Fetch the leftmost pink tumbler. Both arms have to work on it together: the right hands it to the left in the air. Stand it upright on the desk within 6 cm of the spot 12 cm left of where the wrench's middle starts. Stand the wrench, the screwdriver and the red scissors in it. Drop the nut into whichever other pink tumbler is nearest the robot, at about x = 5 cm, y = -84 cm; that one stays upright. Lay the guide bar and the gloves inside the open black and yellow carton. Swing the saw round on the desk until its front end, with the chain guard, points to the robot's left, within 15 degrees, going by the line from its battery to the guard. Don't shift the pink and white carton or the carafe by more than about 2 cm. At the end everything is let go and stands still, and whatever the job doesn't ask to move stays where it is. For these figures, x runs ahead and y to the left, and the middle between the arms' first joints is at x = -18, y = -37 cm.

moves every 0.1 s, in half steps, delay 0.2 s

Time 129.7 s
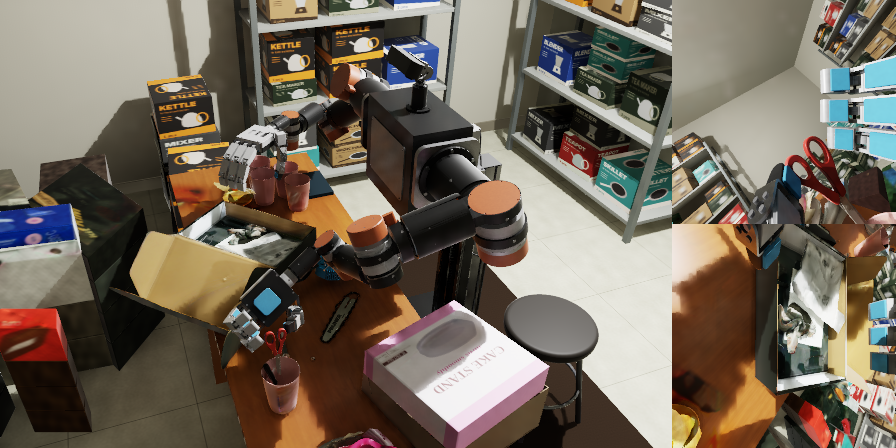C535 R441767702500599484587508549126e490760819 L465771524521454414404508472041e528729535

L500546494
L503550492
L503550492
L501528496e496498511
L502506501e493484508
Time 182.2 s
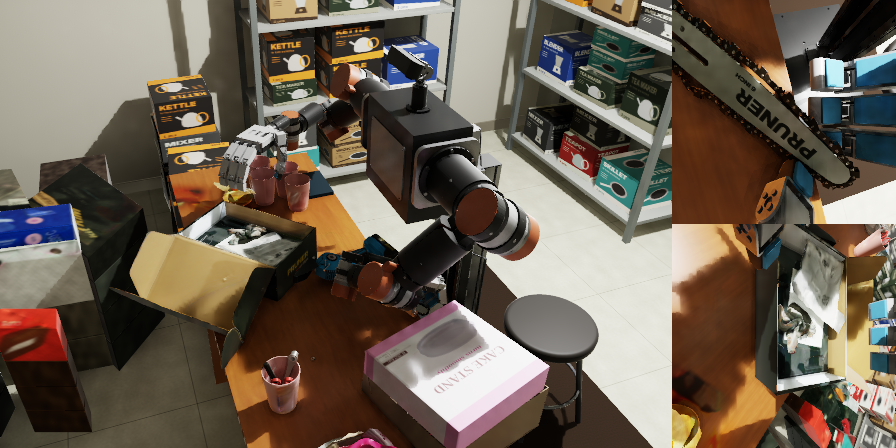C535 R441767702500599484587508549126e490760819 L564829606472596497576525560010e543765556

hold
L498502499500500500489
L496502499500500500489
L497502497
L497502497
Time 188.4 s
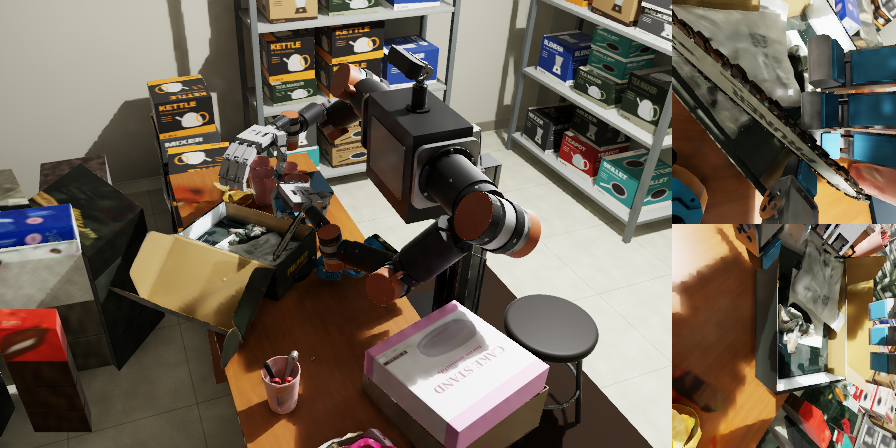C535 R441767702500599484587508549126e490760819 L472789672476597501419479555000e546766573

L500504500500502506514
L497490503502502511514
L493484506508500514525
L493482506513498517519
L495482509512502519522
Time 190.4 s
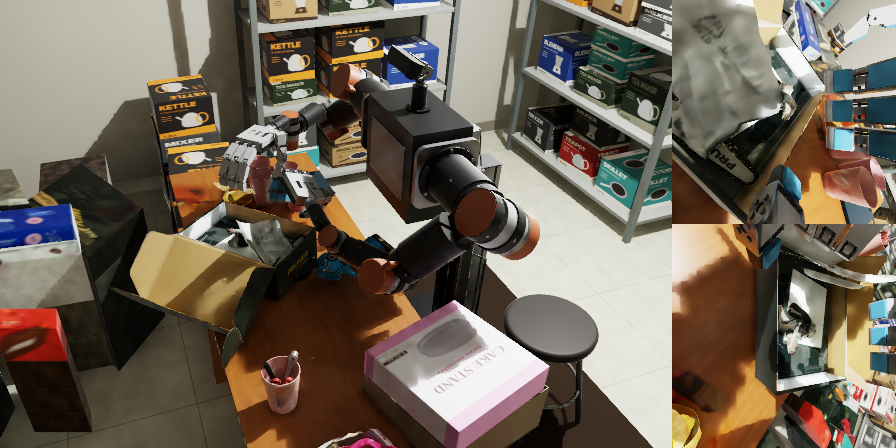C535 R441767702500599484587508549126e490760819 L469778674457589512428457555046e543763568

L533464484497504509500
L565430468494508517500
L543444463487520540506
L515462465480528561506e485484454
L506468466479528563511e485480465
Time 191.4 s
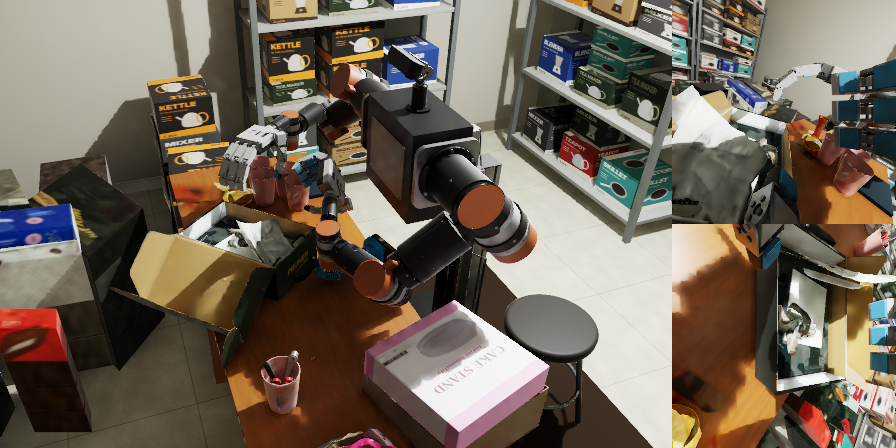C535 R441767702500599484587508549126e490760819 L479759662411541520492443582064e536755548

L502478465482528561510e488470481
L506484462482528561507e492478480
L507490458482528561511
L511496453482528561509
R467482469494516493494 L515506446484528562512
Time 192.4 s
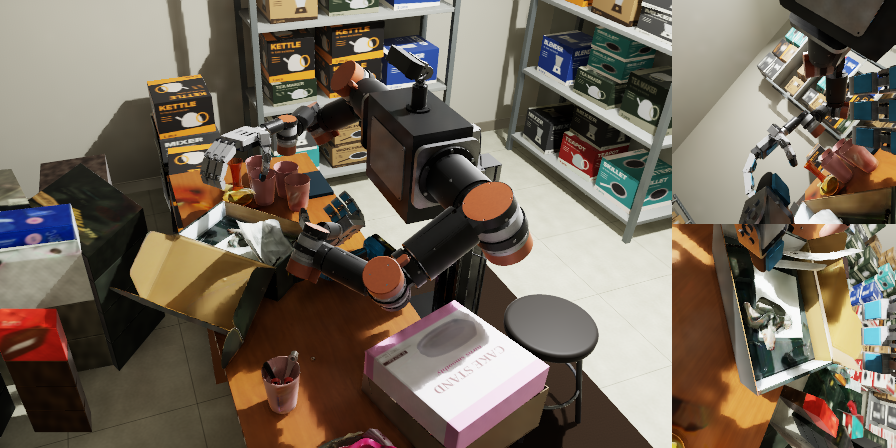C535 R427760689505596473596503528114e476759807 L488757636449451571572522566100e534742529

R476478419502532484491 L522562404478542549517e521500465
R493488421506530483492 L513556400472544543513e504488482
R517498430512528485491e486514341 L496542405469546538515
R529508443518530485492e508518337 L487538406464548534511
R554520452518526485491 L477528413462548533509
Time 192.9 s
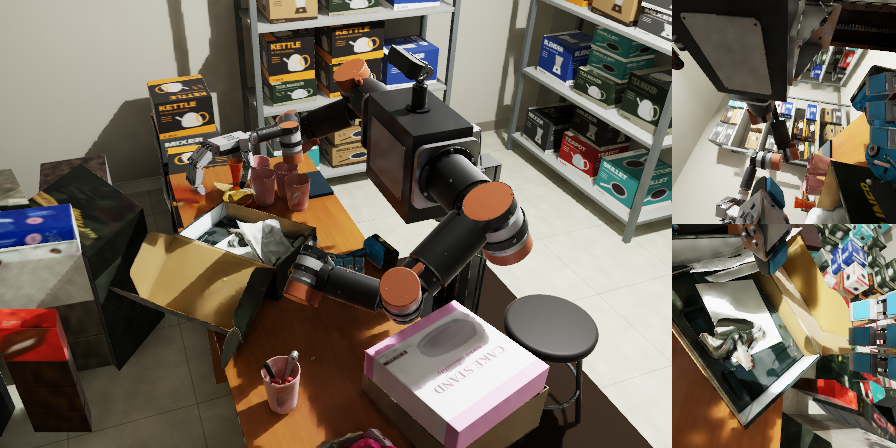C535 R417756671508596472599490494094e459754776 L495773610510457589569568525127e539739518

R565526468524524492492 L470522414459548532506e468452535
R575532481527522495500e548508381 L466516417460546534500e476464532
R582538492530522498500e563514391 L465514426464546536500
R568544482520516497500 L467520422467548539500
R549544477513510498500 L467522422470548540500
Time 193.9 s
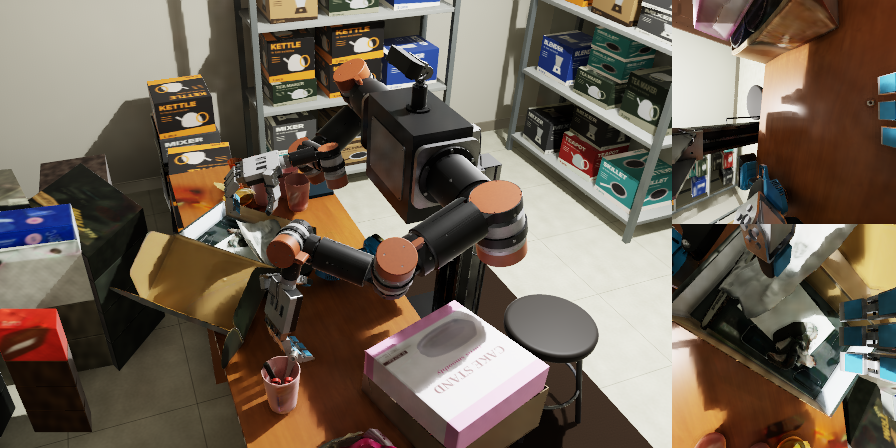C535 R441770660512599502590490457079e473757729 L483790571577534553503582443139e533725521

hold
hold
R503510492
R503518486
R504522484
R502516488
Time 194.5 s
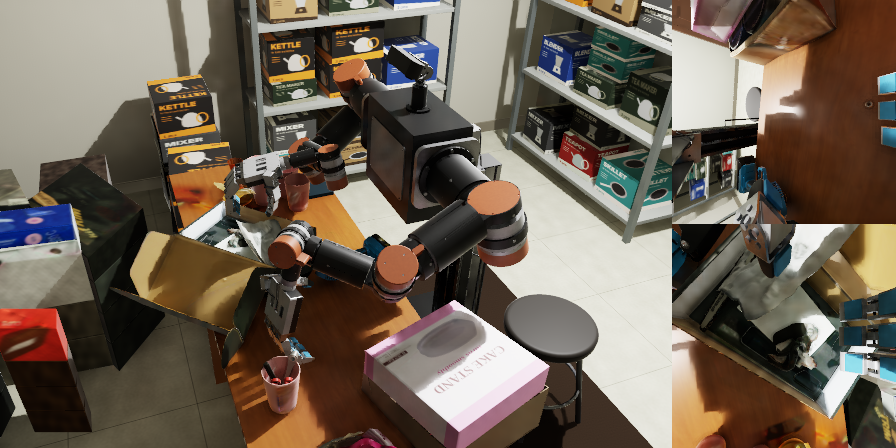C535 R441771659512599502590490457079e474757728 L483790571578535553502582443139e533728522

R502516488
R504520484
R504522484
R502516488
R502514490
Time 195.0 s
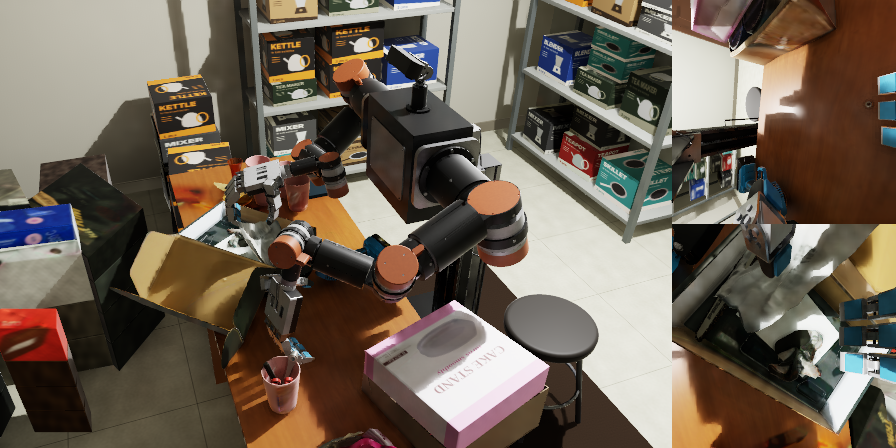C535 R442777655512599502590490457079e476758727 L483790571578535553502582443139e533728522

R502516488
R504516489
R504516489
R502514490
R502508494e494494500
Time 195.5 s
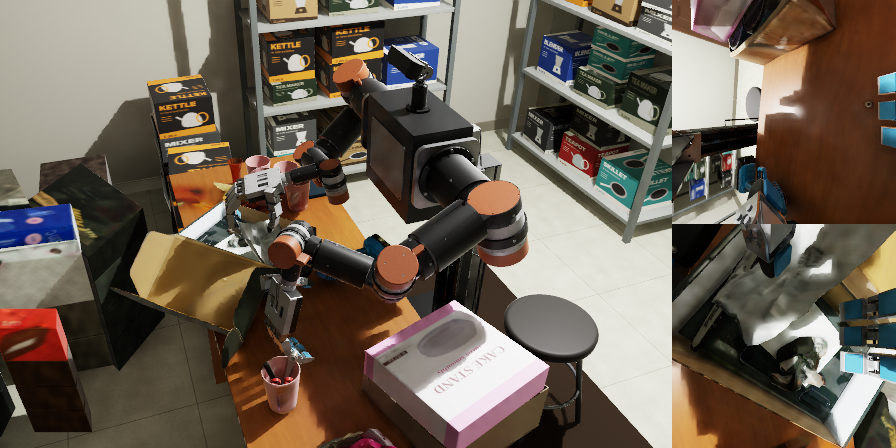C535 R442781652512599502590490457079e478759726 L483790571578535553502582443139e533728522

R497504497500500500479e489492502
R488502498499498502479
R488504498
R492502499
R494502500500500500480
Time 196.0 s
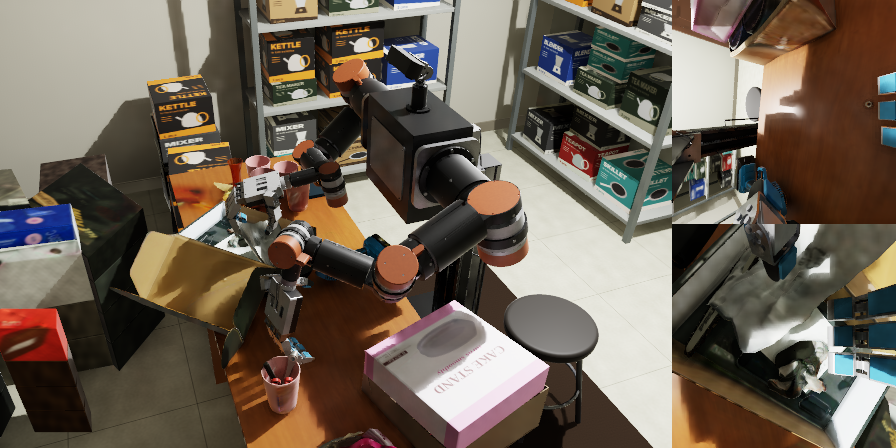C535 R441783650512599502590490458055e477758726 L483790571578535553502582443139e533728522

R492504497500500500480
R492504497
R494504500
R496504501
R496504499
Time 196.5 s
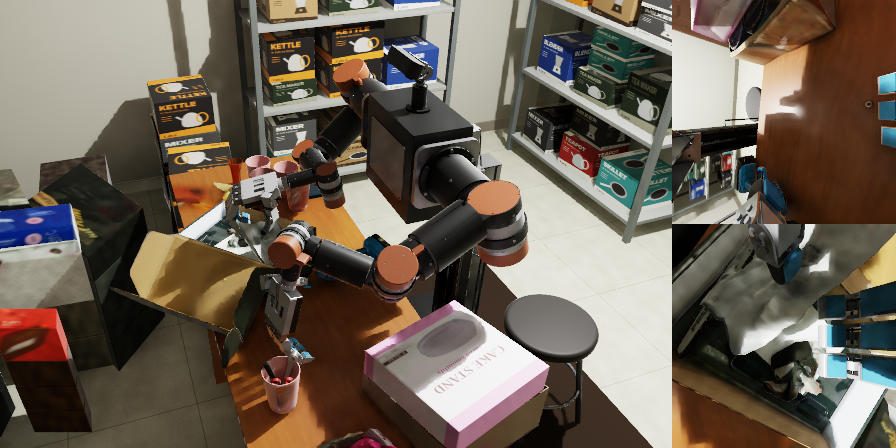C535 R439784650512599501590490458034e477758726 L483790571578535553502582443139e533728522

R496502499
R496502499
R496502499500500500485
R497502501500500500485
R497504501
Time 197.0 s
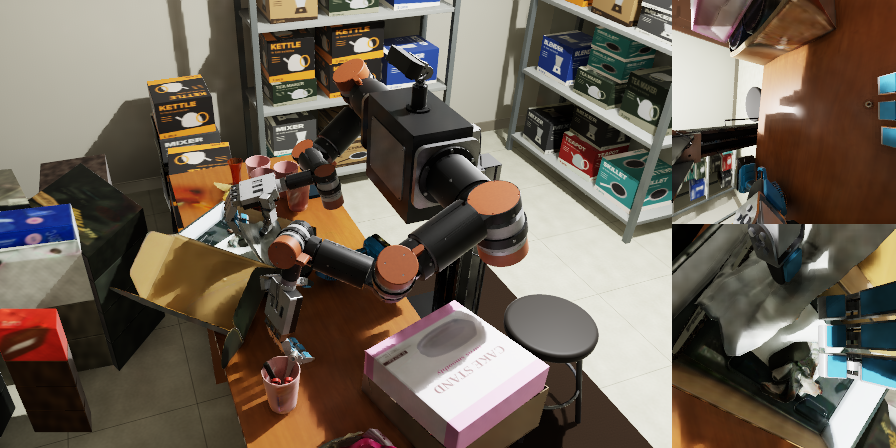C535 R438784650512599502590490458030e477758726 L483790571578535553502582443139e533728522

R496504499
R496504499
R498504499
R498504499
R496504499
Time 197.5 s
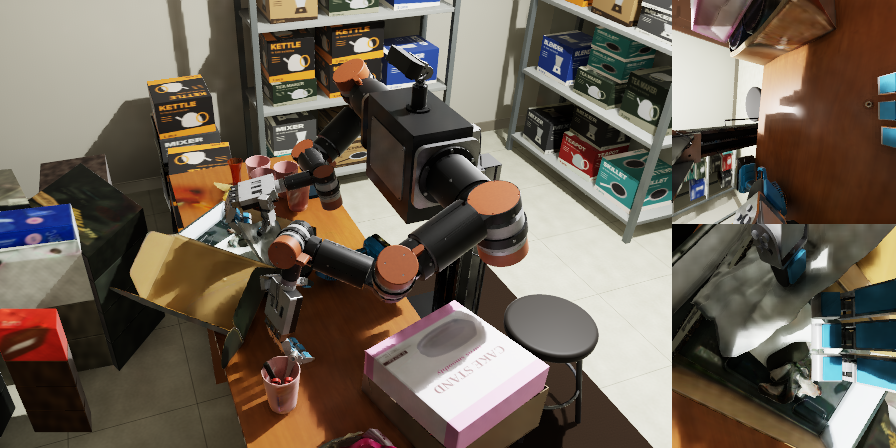C535 R437785649512599501590490458018e477758726 L483790571578535553502582443139e533728522

R496502501
R499502502502500501490
R500502500500500500490
hold
hold
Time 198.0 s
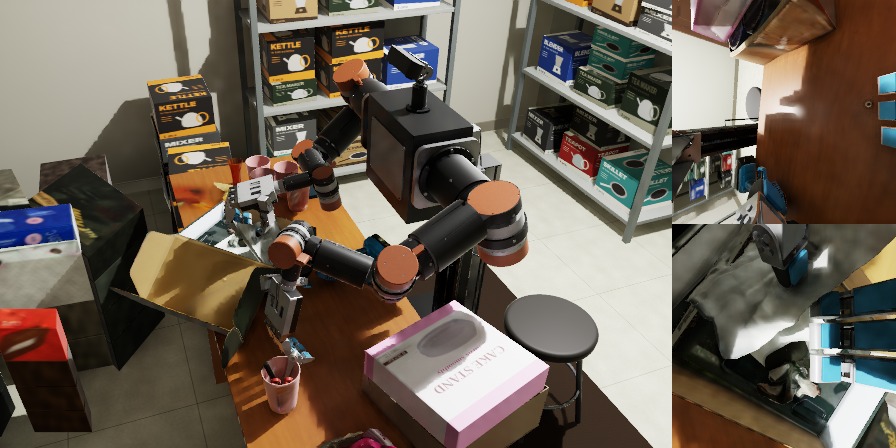C535 R436786649512599502590490458011e476758727 L483790571578535553502582443139e533728522

hold
hold
R500500500500500500490
R500500500500500500490
hold
hold
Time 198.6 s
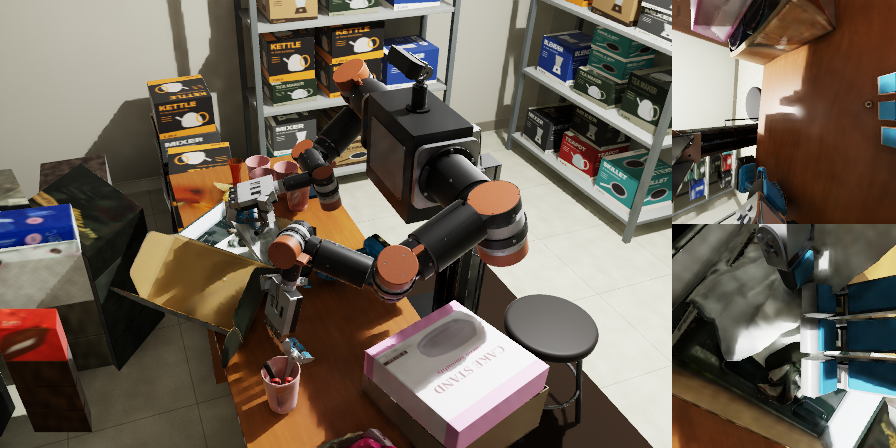C535 R436786649512599502590490458000e476758727 L483790571578535553502582443139e533728522

hold
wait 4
R508498503500500500532
R515494505500500500532
R521492506500500500540
R526488505500500500531
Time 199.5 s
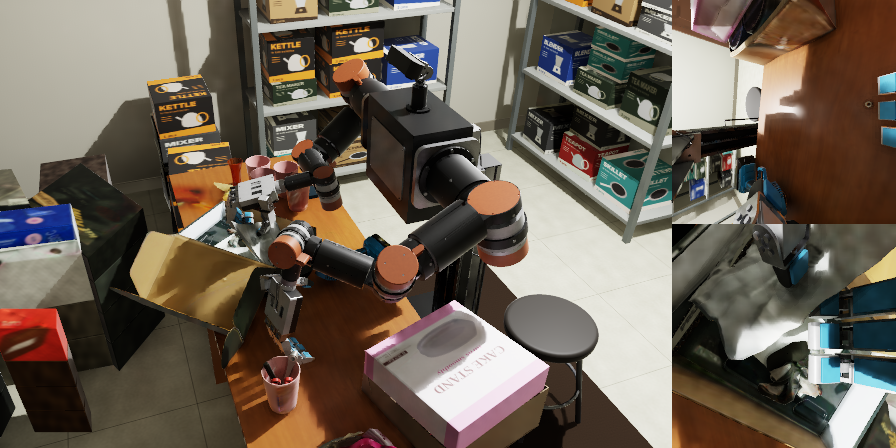C535 R438786650512599502590490458020e477758727 L483790571578535553502582443139e533728522

R522504497500500500519
R516522487500500500507
R514528486
R513526488
R499518491500500500481
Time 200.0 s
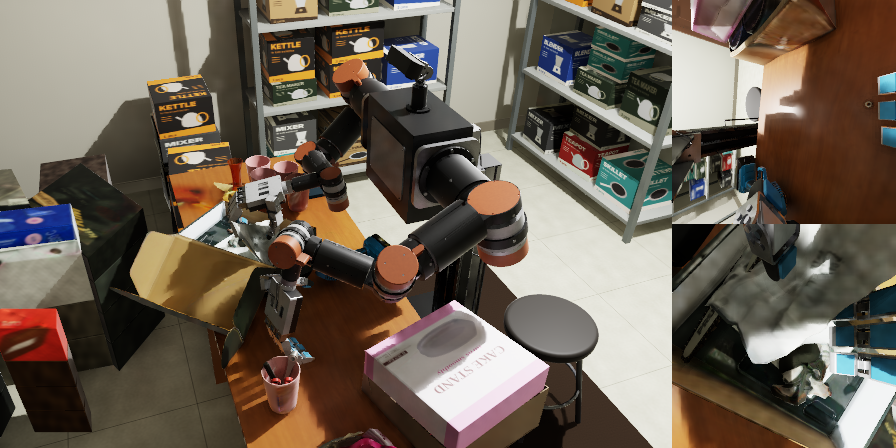C535 R443787649512599502590490457058e479760725 L483790571578535553502582443139e533728522

R484512492500500500481
R482514496500500500482
R486514497502500501484
R494508498502500501484e492492497
R500502500500500500485e492492499
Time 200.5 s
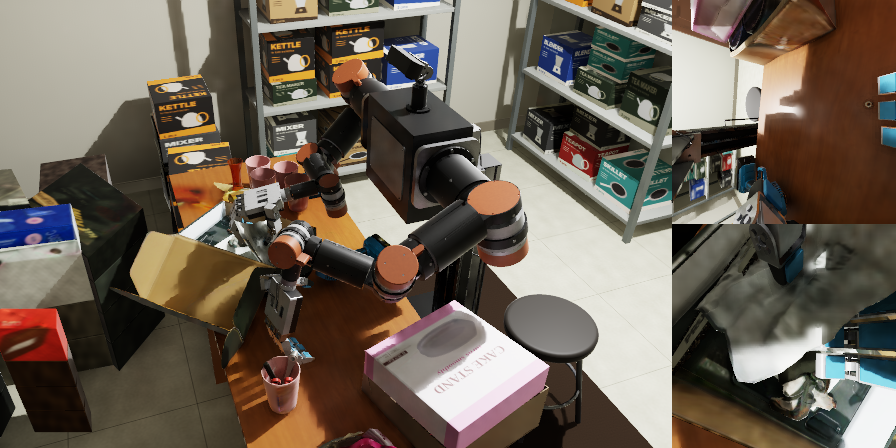C535 R441792647512599502590490458025e481760725 L483790571578535553502582443139e533728522

hold
hold
hold
hold
hold
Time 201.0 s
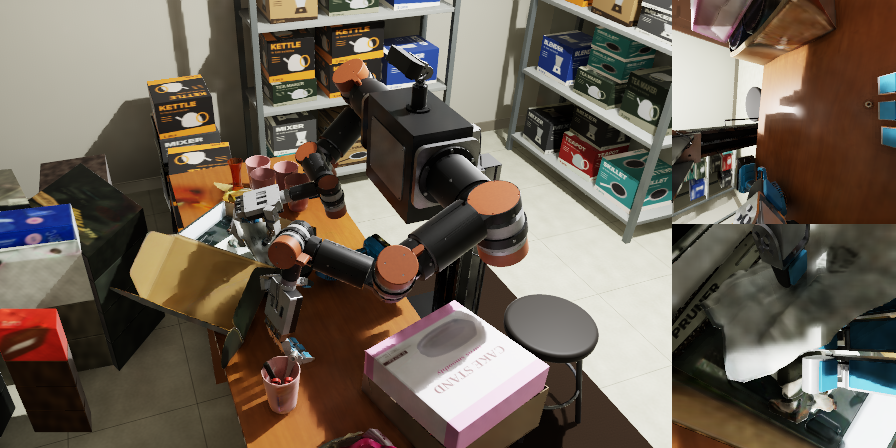C535 R441793646512599502590490458008e480759724 L483790571578535553502582443139e533728522

hold
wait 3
R500500500500500500495
R500500500500500500495
hold
hold
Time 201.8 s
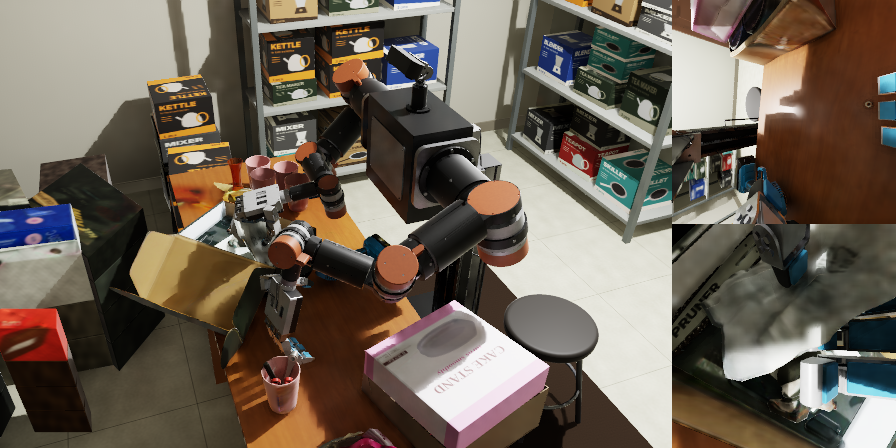C535 R441793647512599502590490458002e480759724 L483790571578535553502582443139e533728522

hold
R494494504
R488488509
R486484510
R485482512
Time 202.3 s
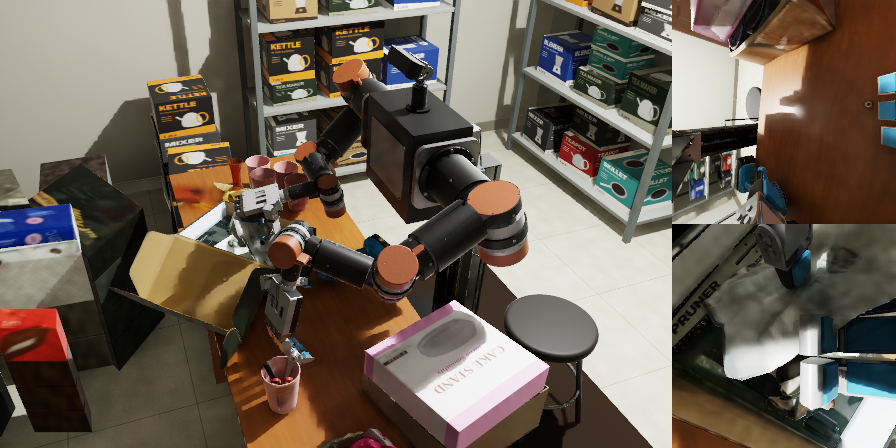C535 R440792647512599502590490458000e479759725 L483790571578535553502582443139e533728522

R485480512
R488480510
R493490506
hold
hold
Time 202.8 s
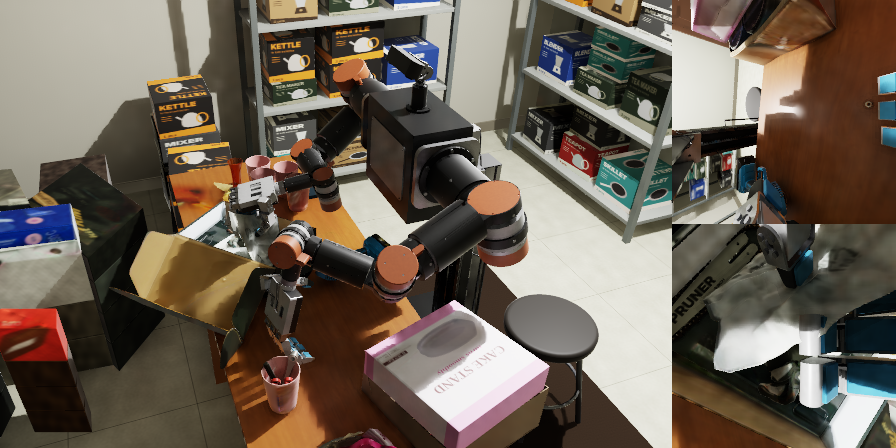C535 R437787650512599502590490458000e476758727 L483790571578535553502582443139e533728522

hold
hold
R506506500493498495500
R512510502488494491500
R513512505489492490500
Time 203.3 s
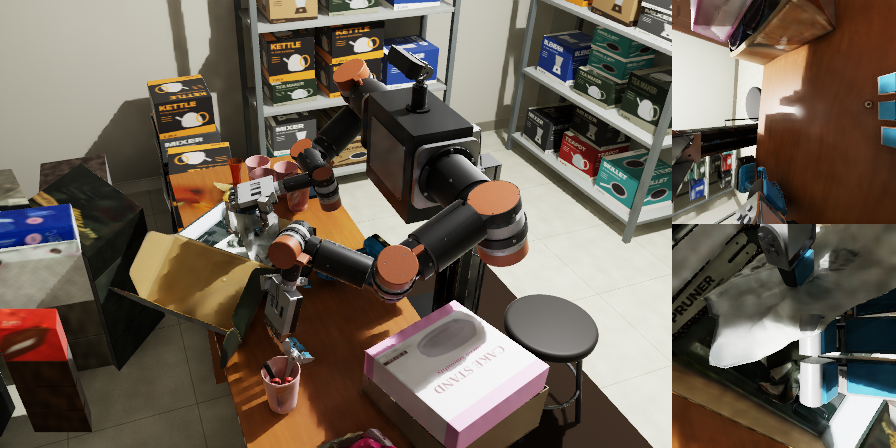C535 R437787650513599501590489458000e475758728 L483790571578535553502582443139e533728522

R513512505489492490500
R513512505488494491500
R511512504488494491500
R508510503494496493500
R504510501496498494500
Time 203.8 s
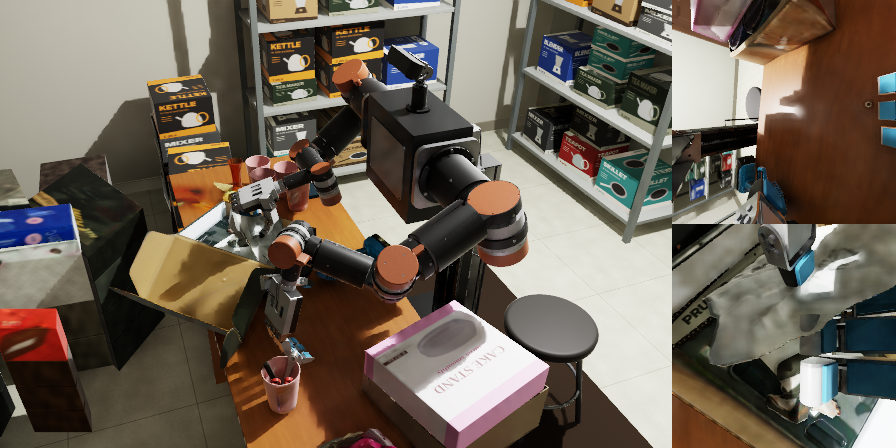C535 R440790651522597491591476467000e474763736 L483790571578535553502582443139e533728522

R504510499496498494500
R503512503495498496500
R504510501495498496500
R502510501
R500508500499500497500
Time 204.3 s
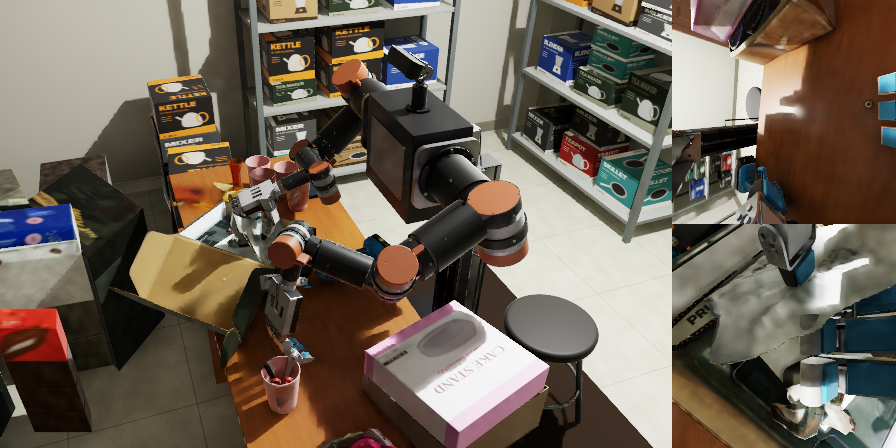C535 R442793651527595486591470470000e473765740 L483790571578535553502582443139e533728522

R502508501
R502508501499500497500
R500508500e493494502
R500506500499500497500e491492501
R500504500
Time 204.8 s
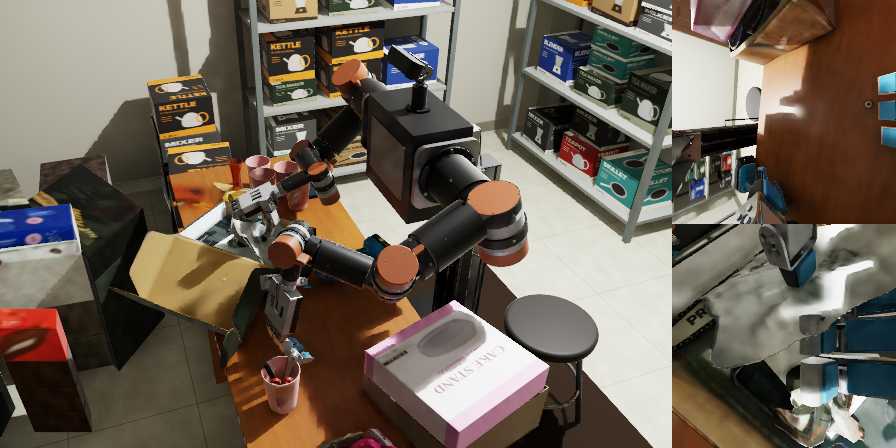C535 R442795651529594484590467471000e474766741 L483790571578535553502582443139e533728522

R502504501
R502504501501500498500
R500506500
R500506500
R502506501499500497500
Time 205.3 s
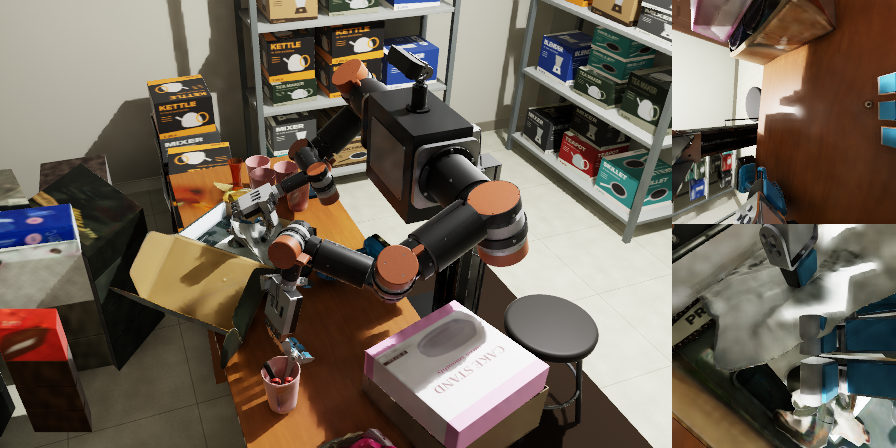C535 R442796651530594484589466471000e473765742 L483790571578535553502582443139e533728522

R503506499
R502506501
R502506501499500497500
R502508501
R502506501
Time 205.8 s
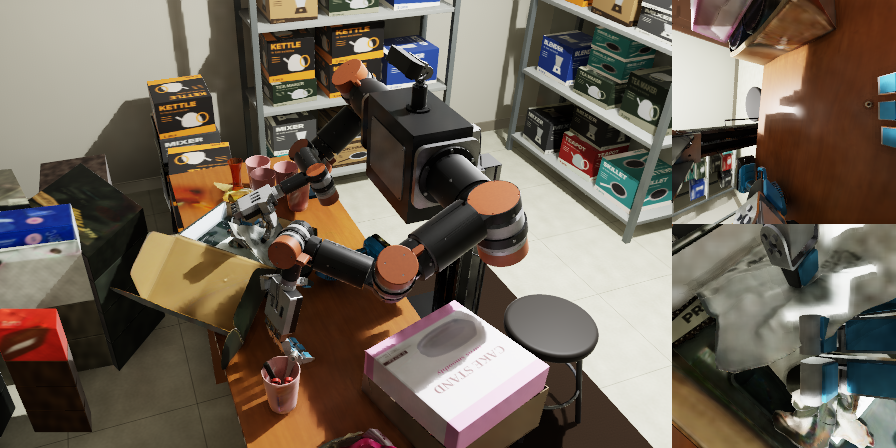C535 R442797651532593483589464471000e473766742 L483790571578535553502582443139e533728522

hold
Re494494500
Re494492500
hold
hold
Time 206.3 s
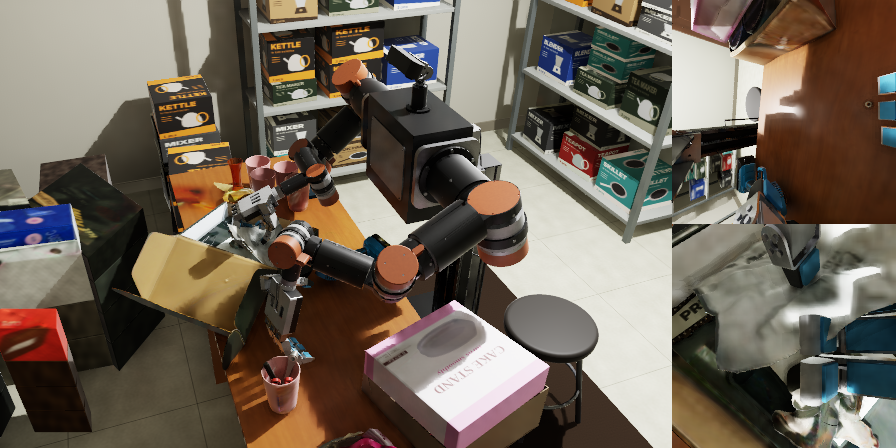C535 R443798651533593482588463471000e472765743 L483790571578535553502582443139e533728522

hold
R503496499502500505518
R507492498505500510518
R504496501511500517531
R498500506516502525522
R491500512514500520514
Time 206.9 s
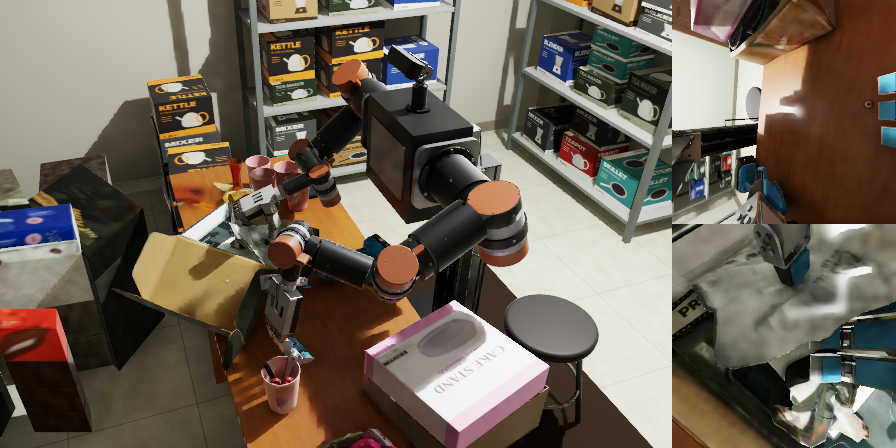C535 R443797651527595486590470470021e473765741 L483790571578535553502582443139e533728522

R487500519510498512508
R488500517507500509500
R488500515507500509506
R484500520509500510506
R486502516508500507500
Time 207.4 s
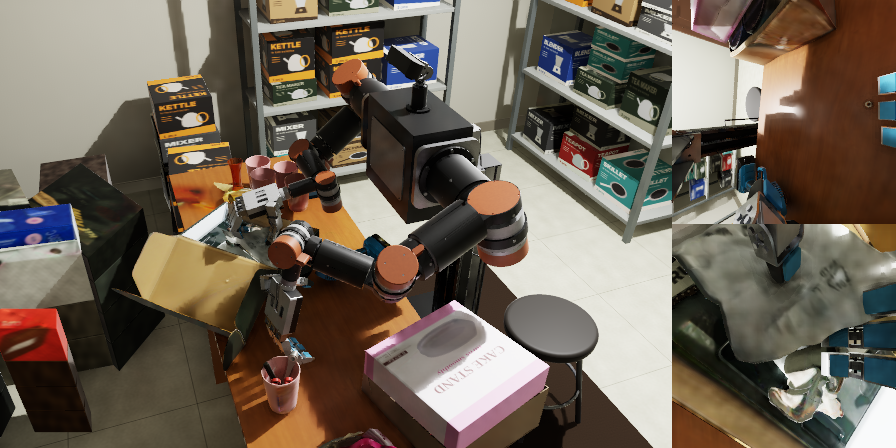C535 R441797655512599497594487468041e473764740 L483790571578535553502582443139e533728522

R484500515504500506500
R482498519504500506500
R482498519504500506500
R487498512
R487494512503500503500
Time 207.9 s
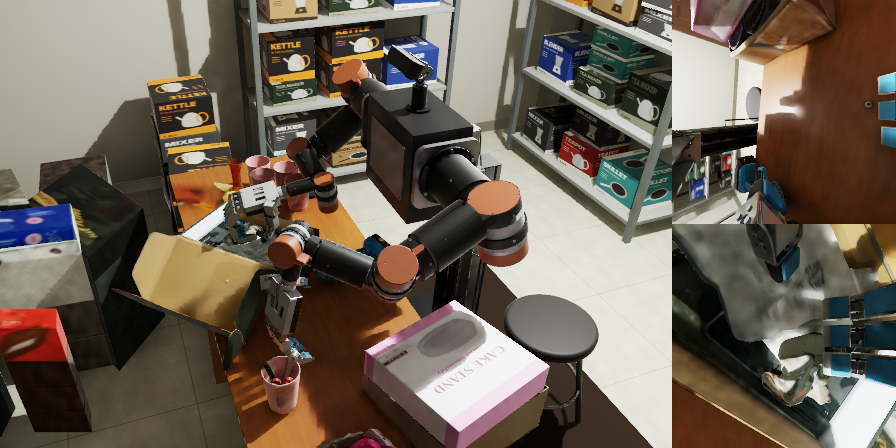C535 R436797660506600503594496467044e471764742 L483790571578535553502582443139e533728522

R485492518e499506515
R482492519503500503500e499508519
R489496513
R495488507500498500500
R497478509
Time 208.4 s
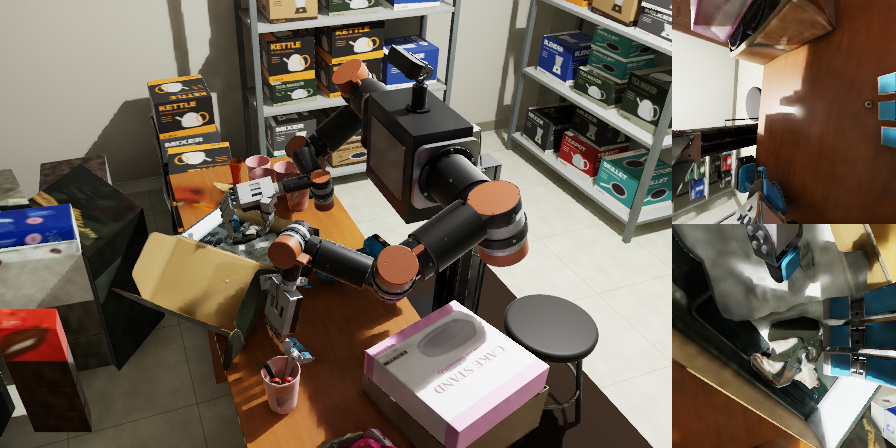C535 R432795664502600506594500467045e469764746 L483790571578535553502582443139e533728522

R494474511500498500500
R495474509500496500500
R496474511e500504513
R497480509500498500500e505510510
R497482508
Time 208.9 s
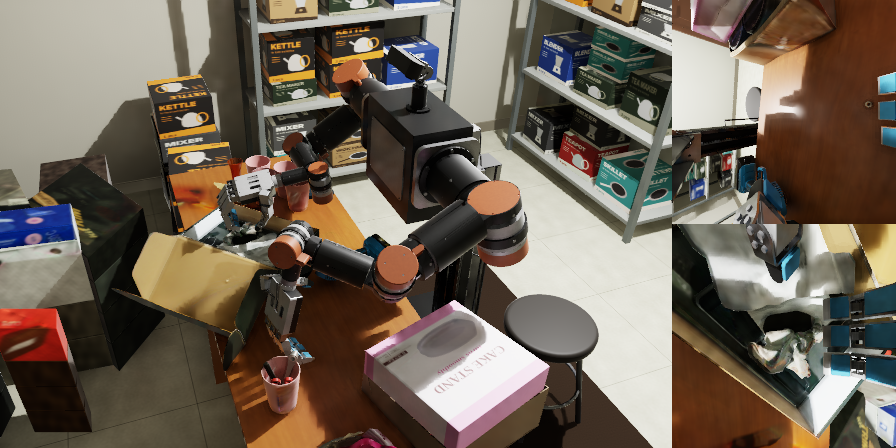C535 R431789667502600507595500470045e467762749 L483790571578535553502582443139e533728522

R497476509500498500500
R497474509499496502500
R497474509
R497474509500498500500e506510507
R495476507e511514506
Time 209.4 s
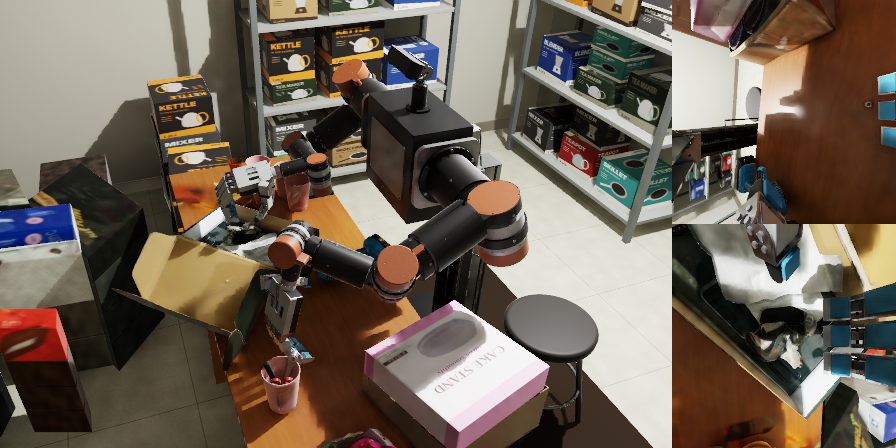C535 R430783669501600507596500472045e466763751 L483790571578535553502582443139e533728522

R499492502
hold
hold
hold
L501512498502498501500
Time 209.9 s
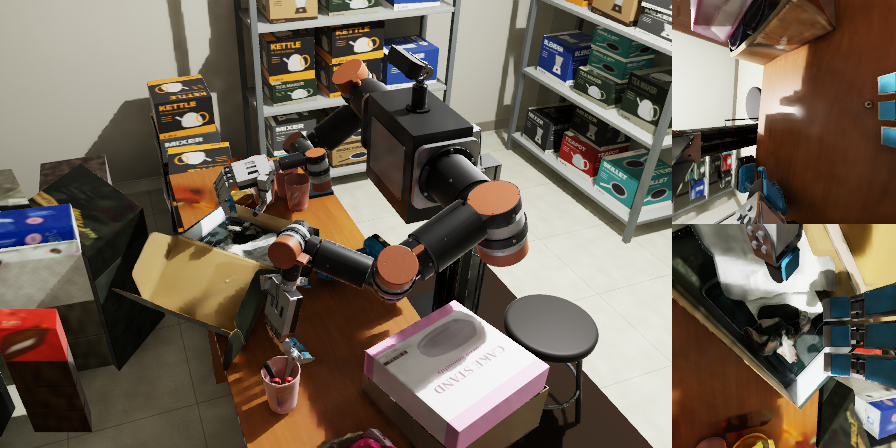C535 R430780670501600507596500473045e467764752 L483790571578535553502582443139e533729522

L501524498504498501500
L501524496
L501522498e507540505
L500522500e507544509
L501518504
L502512501
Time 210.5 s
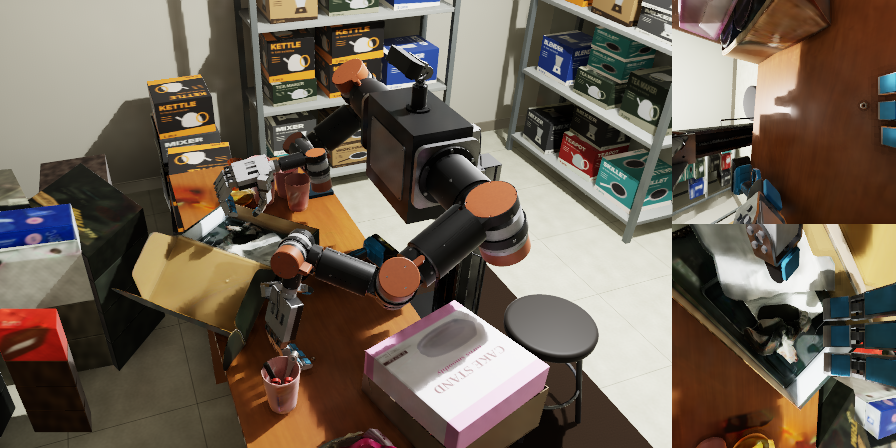C535 R430780670501600507596500473045e467764752 L483796570577535554502583444140e535734522

L500508500
L500504500e504520506
L510502508502496501500e508526503
L517500519504490499500
L513500511
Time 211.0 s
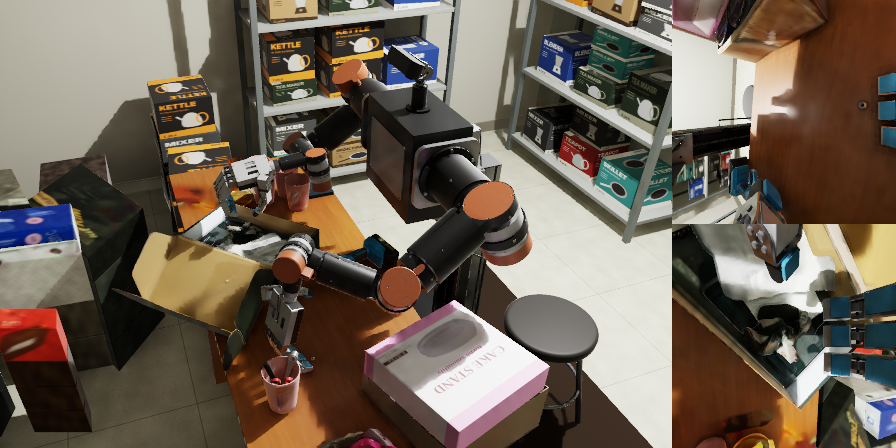C535 R430780670501600507596500473045e467764752 L483798571576534555503583444140e535739523

L512500509500496500500
L516500514500494500500
L519502518500494500500e507524505
L519500518500492500500e508526507
L520500520501492498500
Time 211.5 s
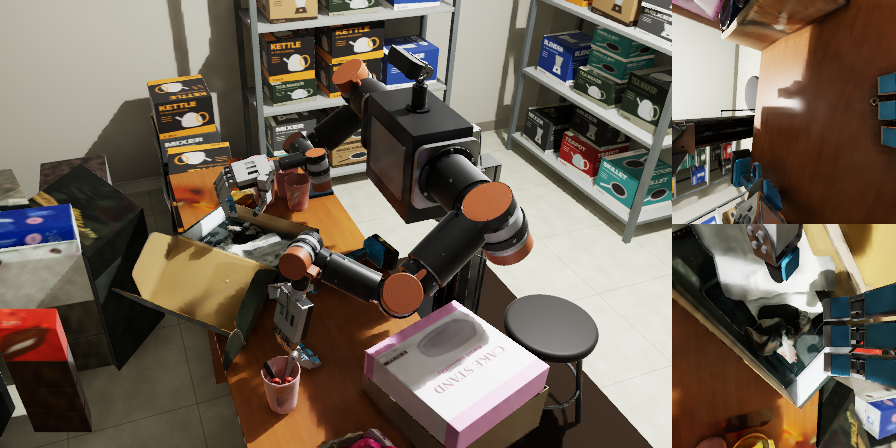C535 R430780670501600507596500473045e467764752 L488798575573533560507583445139e537742522

L517500517500492500500
L517500517500492500500
L518500520501492498500
L518500521500492500500
L517500519500494500500
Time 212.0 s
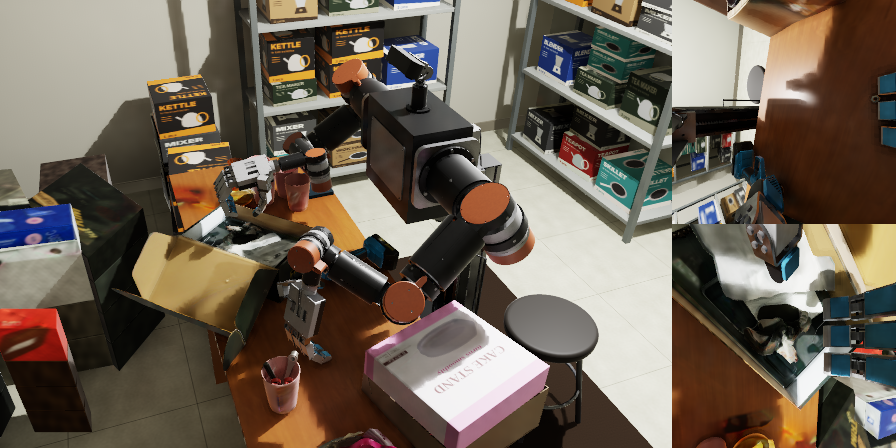C535 R430780670501600507596500473045e467764752 L493798580567533566512584446139e539746522

L517500519501494498500
L516500521500492500500
L518500521500494500500
L518500521501494498500
L516500521
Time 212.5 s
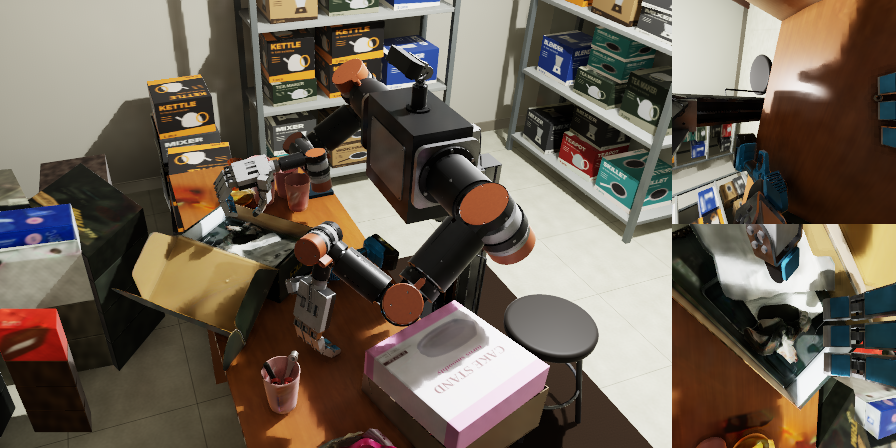C535 R430780670501600507596500473045e467764752 L497798585562532571517584448139e540749523

L516500521502496501500
L515500523502494501500
L518502521500496500500
L518500521500496500500
L515500523
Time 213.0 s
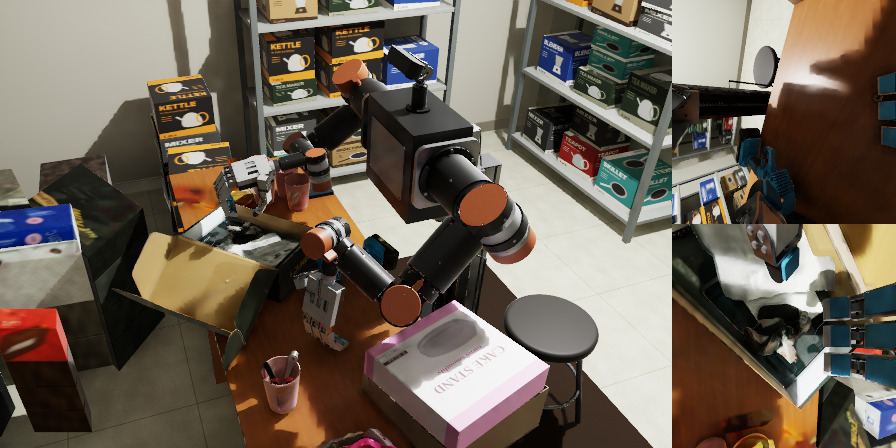C535 R430780670501600507596500473045e467764752 L501798591558531575520584450139e540751526

L515500523501496498500
L515500523
L510500514
L510500512500498500500e494490498
L514500520e494488500
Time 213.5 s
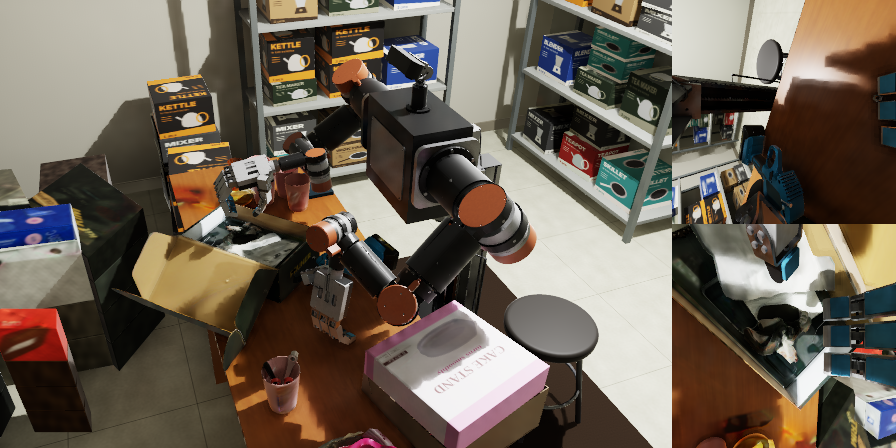C535 R430780670501600507596500473045e467764752 L505798597556531577522584451139e539753529

L516500521500498500500
L515500523
L510500514
L510500512
L514500520500498500500e492488504
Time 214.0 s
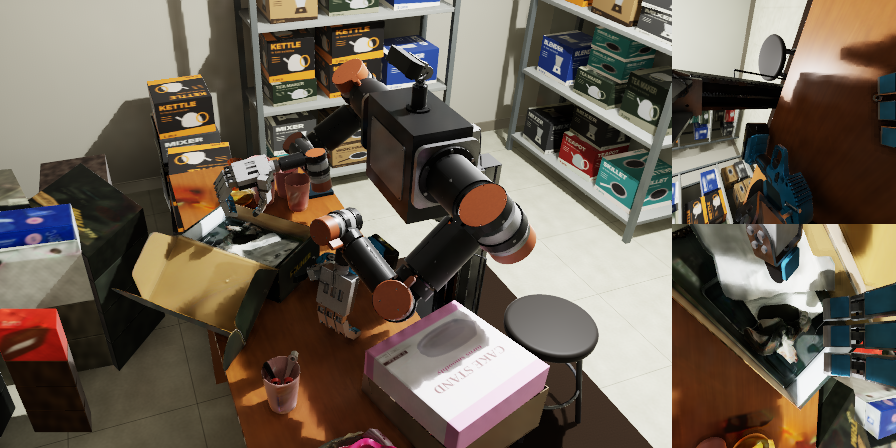C535 R430780670501600507596500473045e467764752 L509798602554530579523584451139e538752530

L515500523e490484503
L514498520501500498500
L508498514
L510500514
L514500520
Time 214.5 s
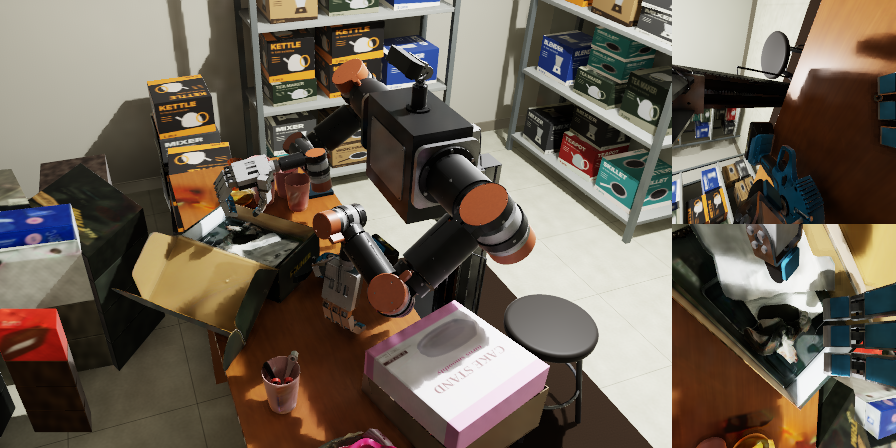C535 R430780670501600507596500473045e467764752 L512798607553530579524584452139e537750532

L515500523e492490505
L515500523503500499500e492486505
L509500510
L510500512
L514500520
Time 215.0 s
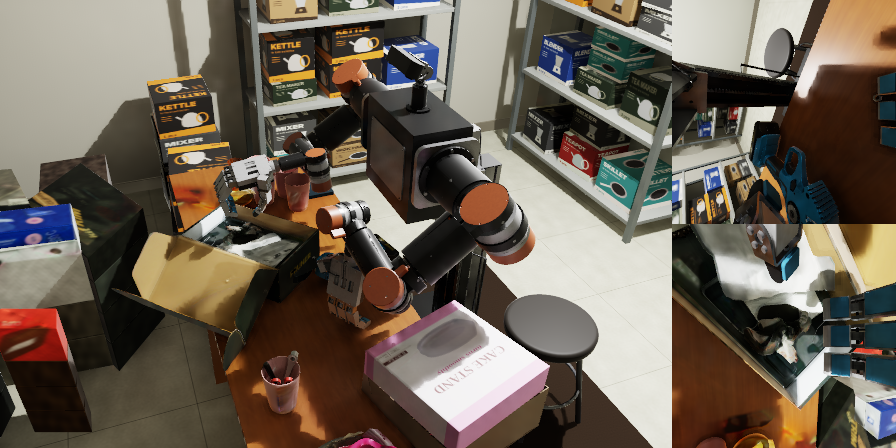C535 R430780670501600507596500473045e467764752 L516798612553528580525585453139e536750535

L515500523
L517498523e491490512
L510498514e492486504
L509500512501502498500
L514500520
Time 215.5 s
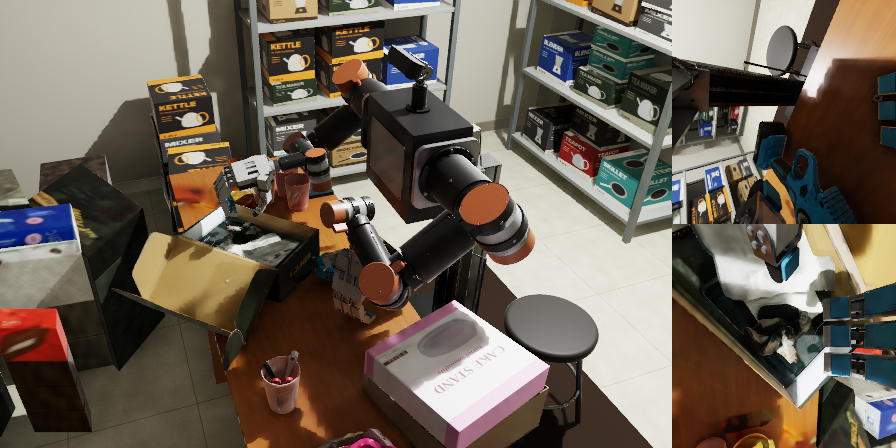C535 R430780670501600507596500473045e467764752 L519797617553528580525585453139e534749538

L517500523
L517500523
L510500514e494490504
L510500514502502501500e493488502
L515500518502504501500
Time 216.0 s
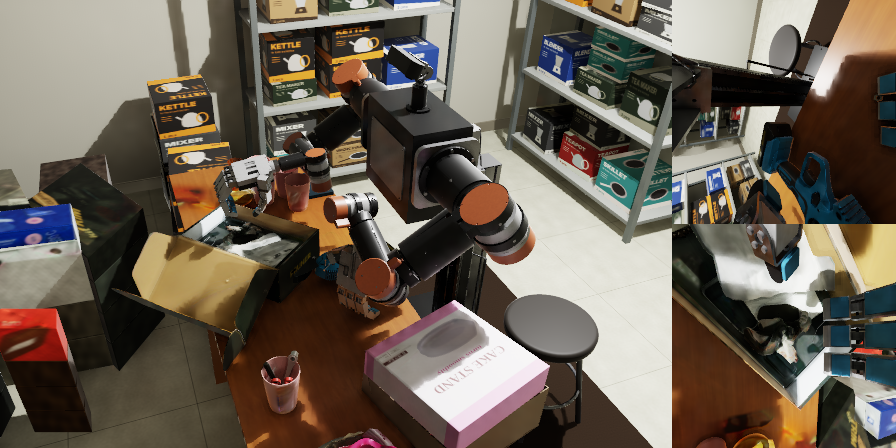C535 R430780670501600507596500473045e467764752 L523797622553527580526585454139e534750542

L518498521
L516498521501502498500
L510500514
L510500512
L513500516502504501500
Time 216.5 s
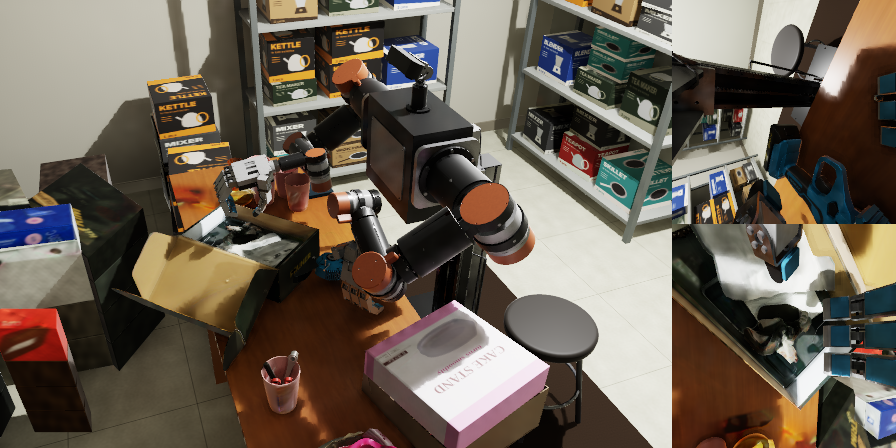C535 R430780670501600507596500473045e467764752 L526797627555526579525585454139e533749546

L513500517e495490509
L512500515e494488511
L511500510501502498500
L510500512
L507500509500502500500
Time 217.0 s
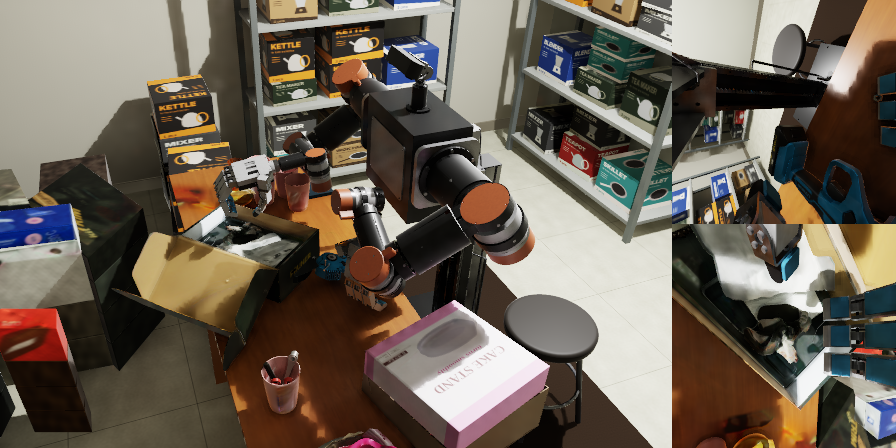C535 R430780670501600507596500473045e467764752 L529797631557525578525586455139e532748548

L506500507
L505500508500502500500
L507500509
L508500507
L506500507500502500500
